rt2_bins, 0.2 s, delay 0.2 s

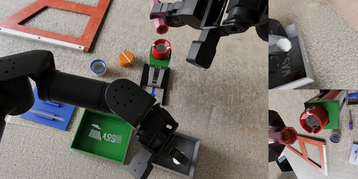R 591 33 309, 40 60 -70, -18 80 58, 33. L 265 -126 59, -5 -52 -86, 41 77 -49, 33. Camera 157 -5 761, 40 10 -91, 25 -97 0

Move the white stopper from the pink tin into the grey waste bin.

0 126 128 126 131 118 128 210 128 128 135 128 128 128 138
